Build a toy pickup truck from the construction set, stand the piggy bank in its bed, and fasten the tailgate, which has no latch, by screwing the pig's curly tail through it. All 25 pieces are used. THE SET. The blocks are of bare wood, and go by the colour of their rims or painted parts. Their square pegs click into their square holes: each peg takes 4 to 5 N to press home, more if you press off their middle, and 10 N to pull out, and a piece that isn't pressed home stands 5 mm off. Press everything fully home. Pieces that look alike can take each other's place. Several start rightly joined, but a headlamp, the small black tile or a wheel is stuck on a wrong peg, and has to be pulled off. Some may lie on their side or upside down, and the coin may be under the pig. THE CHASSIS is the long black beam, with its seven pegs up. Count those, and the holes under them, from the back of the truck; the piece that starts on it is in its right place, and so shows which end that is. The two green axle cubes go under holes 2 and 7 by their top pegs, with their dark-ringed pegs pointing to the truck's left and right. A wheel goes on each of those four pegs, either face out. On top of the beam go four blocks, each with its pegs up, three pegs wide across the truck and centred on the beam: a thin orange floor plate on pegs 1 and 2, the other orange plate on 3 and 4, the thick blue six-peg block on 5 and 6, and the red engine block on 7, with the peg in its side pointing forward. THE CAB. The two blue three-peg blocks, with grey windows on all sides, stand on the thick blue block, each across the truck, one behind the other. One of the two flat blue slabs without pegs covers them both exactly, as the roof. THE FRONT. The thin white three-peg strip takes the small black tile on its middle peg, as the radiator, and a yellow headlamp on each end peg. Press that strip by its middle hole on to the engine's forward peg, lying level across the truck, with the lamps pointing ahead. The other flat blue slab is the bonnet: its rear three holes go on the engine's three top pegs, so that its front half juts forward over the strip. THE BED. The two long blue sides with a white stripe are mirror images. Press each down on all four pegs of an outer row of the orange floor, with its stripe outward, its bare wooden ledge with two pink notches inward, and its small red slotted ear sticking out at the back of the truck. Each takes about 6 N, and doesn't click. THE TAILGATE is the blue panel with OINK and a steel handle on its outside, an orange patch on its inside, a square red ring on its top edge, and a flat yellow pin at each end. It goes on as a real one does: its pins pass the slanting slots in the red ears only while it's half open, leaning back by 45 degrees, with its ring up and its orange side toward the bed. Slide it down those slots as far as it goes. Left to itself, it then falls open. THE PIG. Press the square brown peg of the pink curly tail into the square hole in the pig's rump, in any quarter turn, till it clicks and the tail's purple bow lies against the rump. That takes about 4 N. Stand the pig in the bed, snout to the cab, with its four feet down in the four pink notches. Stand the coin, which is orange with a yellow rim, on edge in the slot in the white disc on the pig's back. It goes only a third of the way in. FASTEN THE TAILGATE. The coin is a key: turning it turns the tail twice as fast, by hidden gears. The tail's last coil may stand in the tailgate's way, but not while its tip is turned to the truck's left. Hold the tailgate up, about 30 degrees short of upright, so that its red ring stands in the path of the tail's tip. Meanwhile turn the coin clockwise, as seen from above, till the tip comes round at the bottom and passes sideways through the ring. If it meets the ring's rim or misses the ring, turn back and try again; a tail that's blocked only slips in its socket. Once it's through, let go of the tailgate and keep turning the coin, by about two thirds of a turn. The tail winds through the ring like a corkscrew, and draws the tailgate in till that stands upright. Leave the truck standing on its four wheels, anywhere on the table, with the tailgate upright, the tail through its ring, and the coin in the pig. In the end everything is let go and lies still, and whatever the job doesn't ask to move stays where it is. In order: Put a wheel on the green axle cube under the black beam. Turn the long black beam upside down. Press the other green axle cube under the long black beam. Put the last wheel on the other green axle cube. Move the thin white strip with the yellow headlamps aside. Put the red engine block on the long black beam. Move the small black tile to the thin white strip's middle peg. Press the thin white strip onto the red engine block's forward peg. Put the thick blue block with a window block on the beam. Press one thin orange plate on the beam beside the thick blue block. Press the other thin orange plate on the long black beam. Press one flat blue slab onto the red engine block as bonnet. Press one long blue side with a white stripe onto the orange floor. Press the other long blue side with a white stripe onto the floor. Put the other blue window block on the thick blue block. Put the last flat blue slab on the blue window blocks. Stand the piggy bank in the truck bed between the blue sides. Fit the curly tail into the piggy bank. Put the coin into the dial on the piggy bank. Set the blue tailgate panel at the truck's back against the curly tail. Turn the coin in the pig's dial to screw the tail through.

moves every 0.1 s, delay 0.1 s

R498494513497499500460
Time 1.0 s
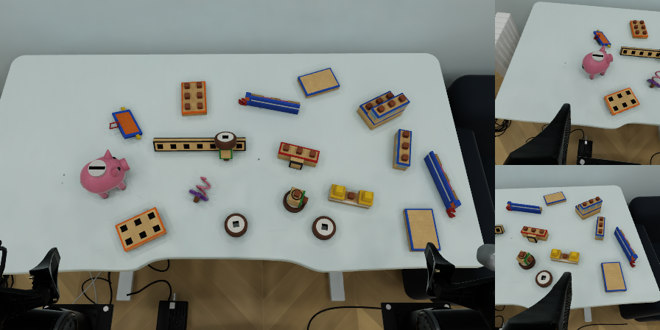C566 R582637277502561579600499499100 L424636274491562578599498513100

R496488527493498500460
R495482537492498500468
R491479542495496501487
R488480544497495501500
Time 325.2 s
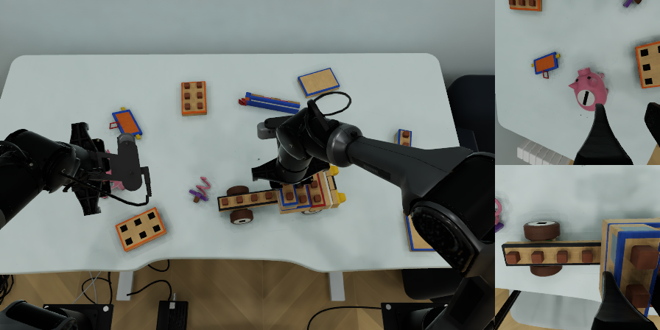C566 R523681318497600501599503516031 L441655315504593537519535408042

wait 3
R501502499499500499490
R501504498498500499490
R502506497497500498490
R503508495497500498490
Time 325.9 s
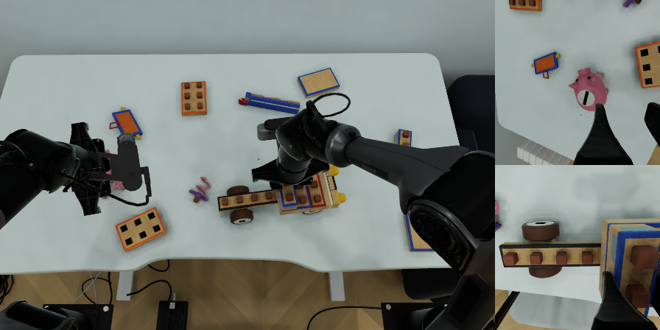C566 R523682318497600500599503517031 L441655315504593537519535408042

R504511493496500497490
R505514492496500497490
R506517490495500496490
R508520488494500496490
R509522487494500495490
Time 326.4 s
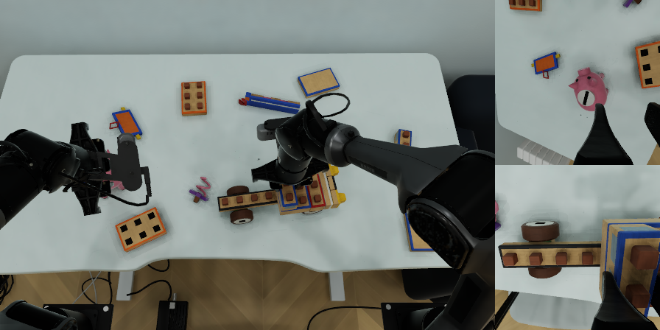C566 R523683318498600500599502517031 L441655315504593537519535408042

R510523485493500495490
R512524483493501495490
R513526481492501494490
R514529480491501493490
R514528480491501493490
R516531478490501493490
R517533475489501492490
R519536473488501491490
R500500500500500500490
R500500500
R503507496
R503507496
R502504497498500499515
R500501498499500500515
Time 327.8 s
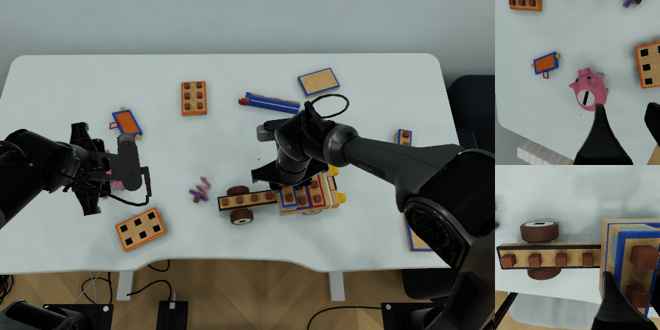C566 R523683318498600499599502517032 L441655315504593537519535408042

R500502498499500500513
R500501498
R501501498
R501501498
R501501498
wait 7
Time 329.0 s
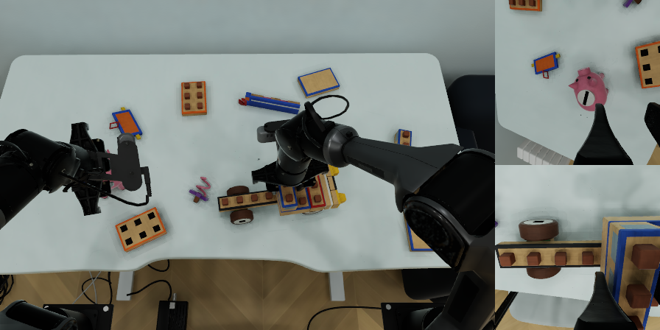C566 R523684317498600499599502517045 L441655315504593537519535408042

R500491500 L504501513501494498540
R500482500 L508501526501487496540
R500475500 L511501537503481494530
R499470501 L513499543504479493510
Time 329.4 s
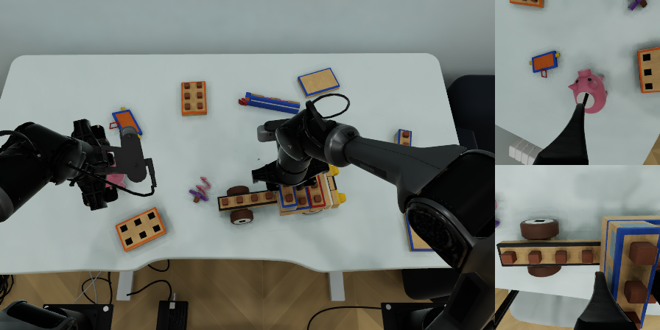C566 R523682317498600499599503517045 L442657318503593536528533410079

R499478501 L514500544505480493500
R500486501 L515501544505480493500
R500493500 L515504544505480493500
R499495500 L515505544506480493500
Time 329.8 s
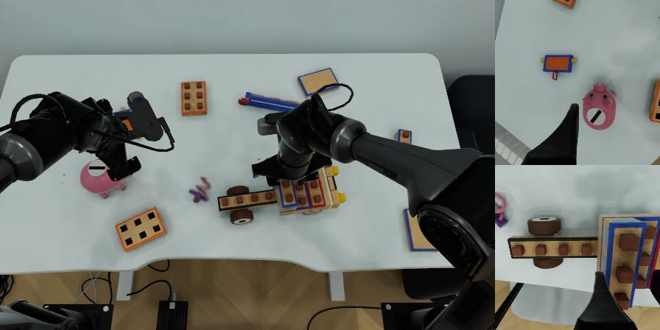C566 R523677318498600499599502517045 L447659333500592539554533422085

R499495501 L516507543506480492500
R499495501 L517508542506480492500
R499495501 L518510542506481491500
R499495501 L518512542506481491500
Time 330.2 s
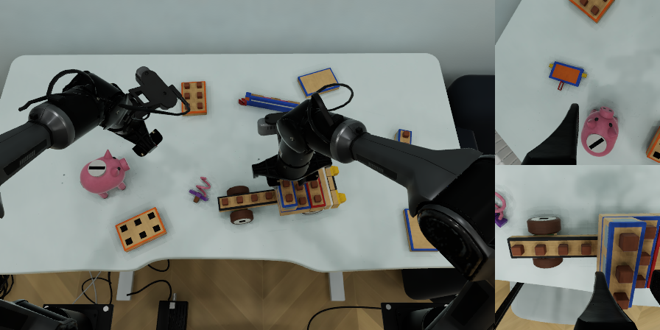C566 R523677318498600499599502517045 L451664346497591542573531439085

R499495501 L518514541506481491500
R499495501 L519515540506481491500
R499497501 L519517539506481491500
L519518539506481490500
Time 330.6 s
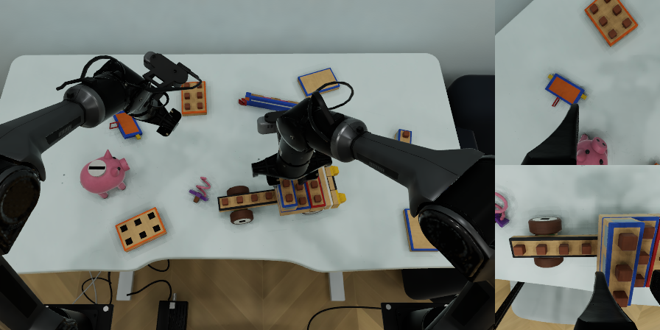C566 R523675318498600499599503517045 L457671358495589545587526458085

L514511527505488493500
L514512526505488493500
L516515528505487492500
L514510524504490493500
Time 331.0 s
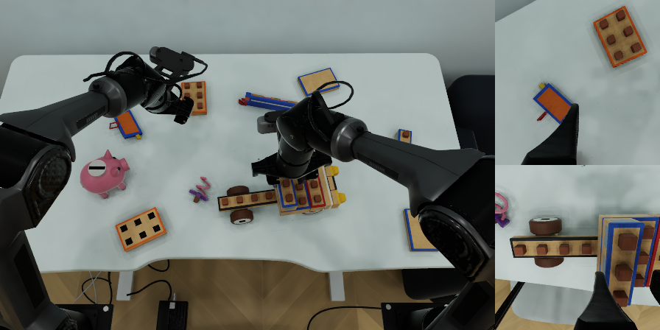C566 R523675318498600499599503517045 L461678366494588546595520475085

L515514524505489493500
L516517526505487492500
L515513523505489493500
L515517522504489493500
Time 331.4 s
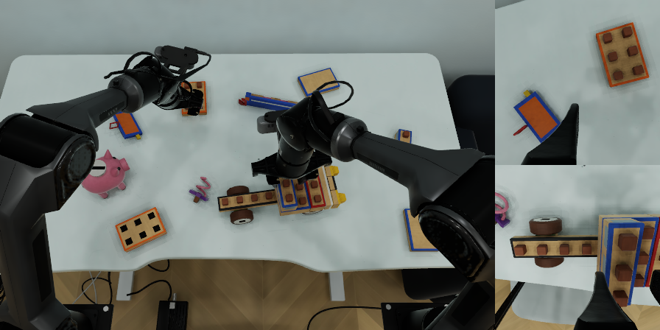C566 R523675318498600499599503517045 L464686373494588548599513489085

L515518522505489493500
L514517522505490493500
L512515519504492494500
L510511516504494495500
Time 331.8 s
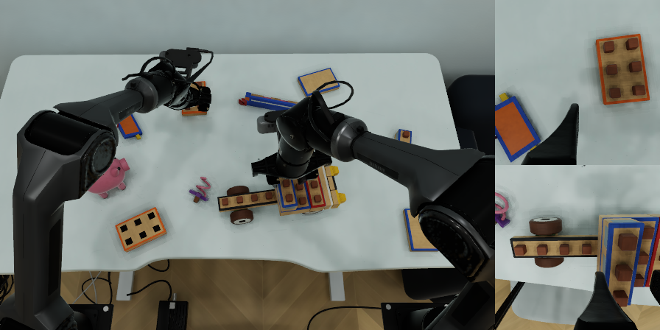C566 R523675318498600499599503517045 L467694378493587549600507502085

L508508515504495496500
L507506513504497497500
L507504512503498498500
L506502511503498498500
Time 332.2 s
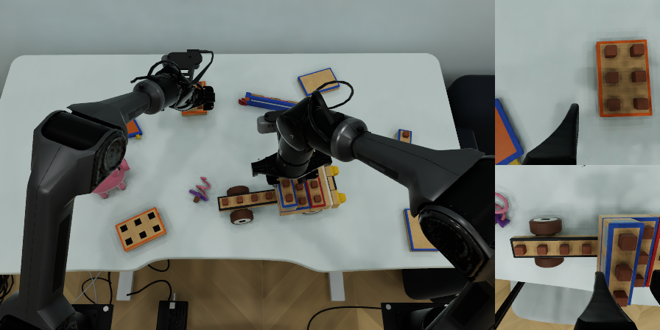C566 R523675318498600499599503517045 L468698381493587549600504508085

L506501510503498498500
L505501509503498498500
L505501509503499498500
L505499509503500498500
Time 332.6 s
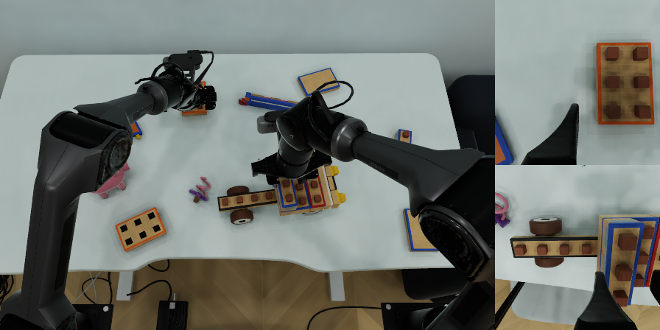C566 R523675318498600499599503517045 L469701382493587549599502511085

L505496508
L504494507
L503493506
L503494505
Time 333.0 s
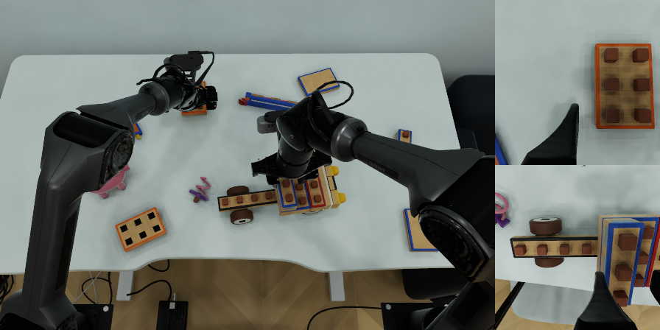C566 R523675318498600499599503517045 L470702383494586550599501511085

L503494505
L503494505
L503494505
L503494505
L502494504
L502495504
L502495504
L502495504
L502495504
L502495504
L502495504
L502495504
L501496503
L501497502
L501498501
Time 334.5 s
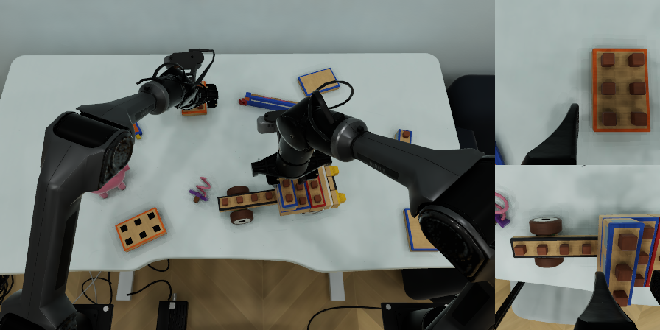C566 R523675318498600499599503517045 L470701384494586551599500511085

L501498501
L500498501
L500498501
L501498501
L501498501
L500498501
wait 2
L501506504
L502512508
L502515509
L500514506
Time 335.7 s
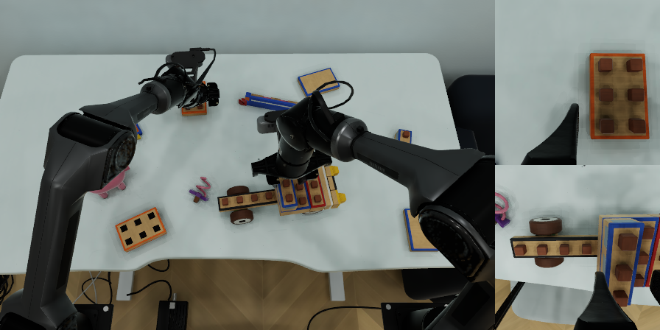C566 R523675318498600499599503517045 L471703386494585552599500511085

L499511505
L499509505
L499508506
L498509505
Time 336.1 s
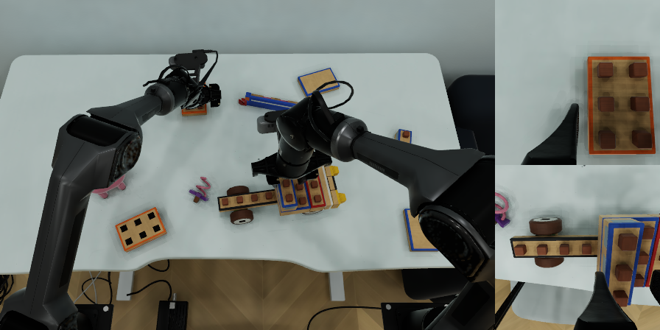C566 R523675318498600499599503517045 L471706388495585553599500510085

L498509504500500501500
L497510503
L498508502
L498505501
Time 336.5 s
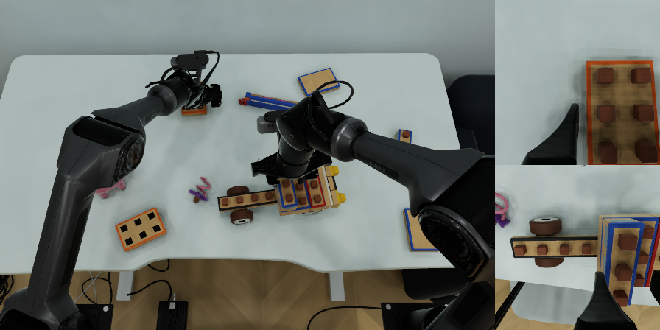C566 R523675318498600499599503517045 L472709390495585553600500510085

L497502500
L497501500
L497501499
L497501499
L497501499
L497502499
L497502499
L497502499
L497501499
L496501499
L497502499
L497501499
L497501499
L497502499
L497501499
L497501499
L497501499
L497501499
L497501499
L498501499
L498501499
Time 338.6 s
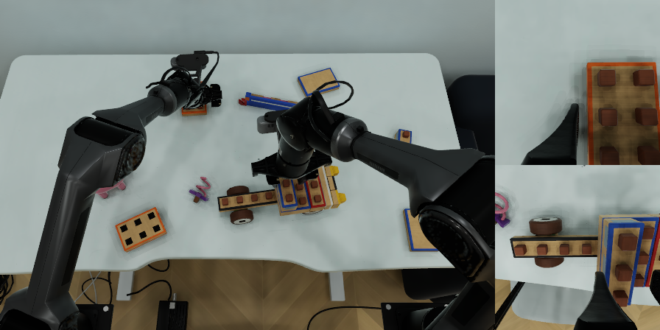C566 R523675318498600499599503517045 L471709390495585553600500510085

L499501499
L499501499
L499501499
L499501499499500501460
L499501499499500501460
L499501499499500500460
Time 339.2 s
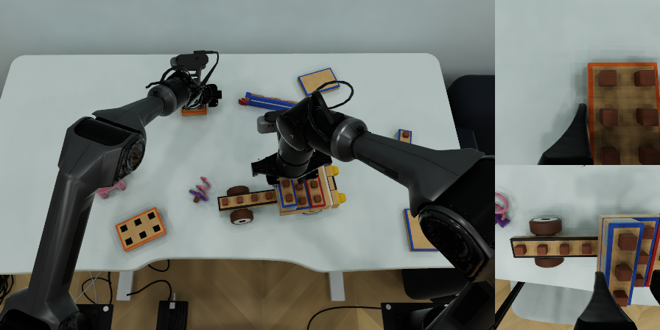C566 R523675318498600499599503517045 L471709390494585553599500510063

L499501498499500500460
L500501499499500500460
L500501498499500500460
hold
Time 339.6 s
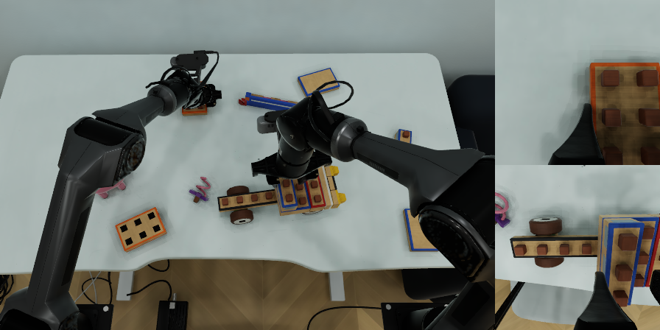C566 R523675318498600499599503517045 L471709390494585553600501510063

L500501498
L500501498
hold
L500501498
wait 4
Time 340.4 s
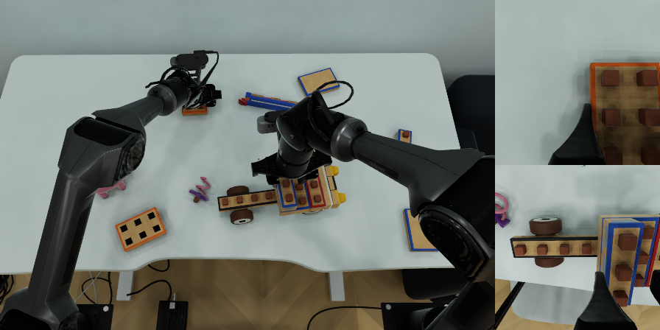C566 R523675318498600499599503517045 L471709390494585553600501510063

R513489502500504500500 L504488496500501500490
R526478505501507501500 L509474494500503501490
R538480506501510501500 L521473486501508501490
R543488504501512500500 L533475481502512500490
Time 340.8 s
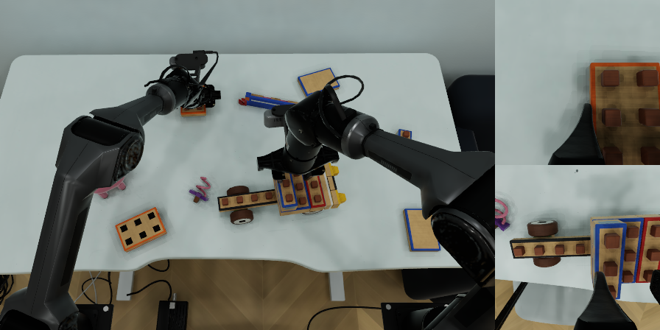C566 R528670320496600501599504510045 L472705388494586551600502508063

R541497501500511500500 L539481478502514499490
R541500499500511500500 L541488475502516499490
R541502498501511501500 L540490474503516498490
R539502498502510501500 L538491475503516498490
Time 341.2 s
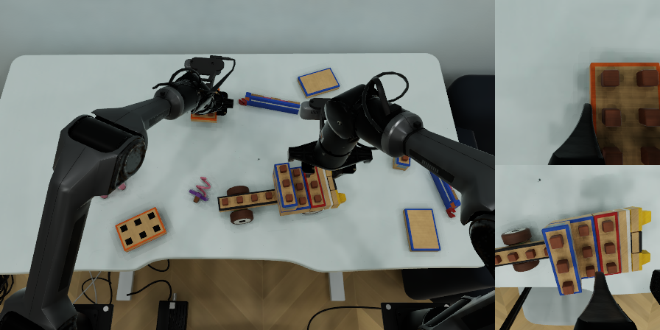C566 R542668320497600501600503497045 L482702378501586550600503493063

R524502500502506501500 L538491473504516498490
R511502501502503501500 L537492472504516498490
R503502501 L535492472504516498490
R502502501 L534494470503516497490
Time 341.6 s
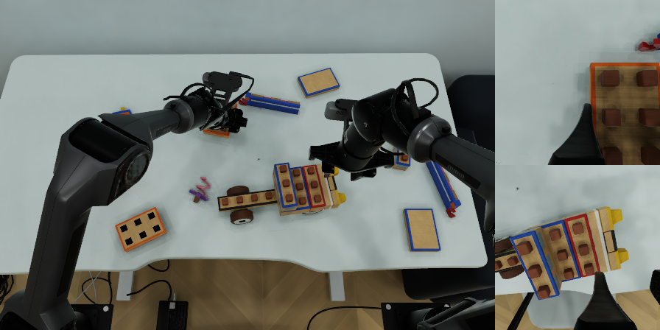C566 R547668319496600502600504491045 L491702368509586549597503478063

R501502501 L532495469503515497490
R501502501 L529495471503515497490
R501502501 L524495480503512497490
R501502501 L520498484503509497490
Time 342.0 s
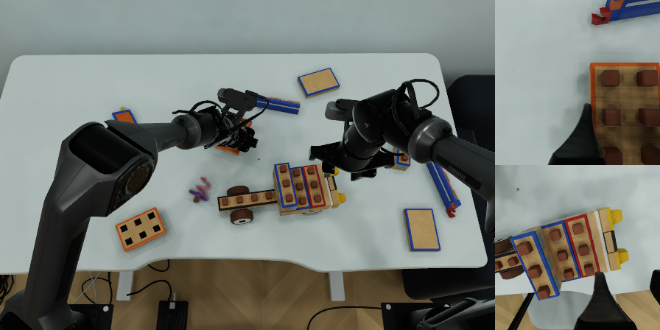C566 R547668319496600502600504491045 L498703358516587548593502465063

R501502501 L517500487503508497490
R501502500 L516501487502508497490
L515501488502507497490
L514500490502506497490
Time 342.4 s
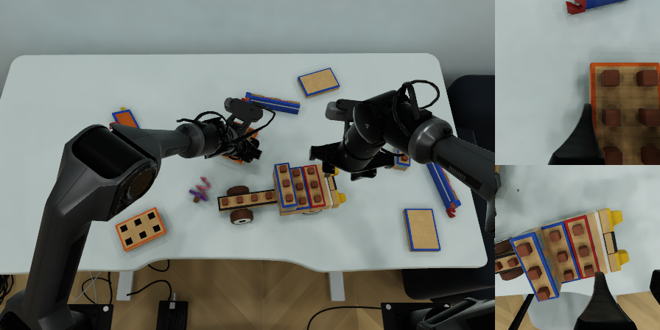C566 R548669320496600503600505491045 L501704354519586547591502459063

L513499491502505497490
L512499492501505497490
L512499492501505497490
L512500492501505497490
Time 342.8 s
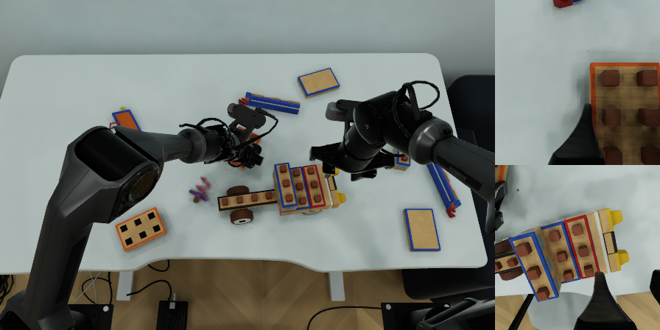C566 R548669320496600503600505491045 L502706351521586546590502456063

L512500492501505497490
L511499494501504497490
L509498496501503497490
L508498497501502498490
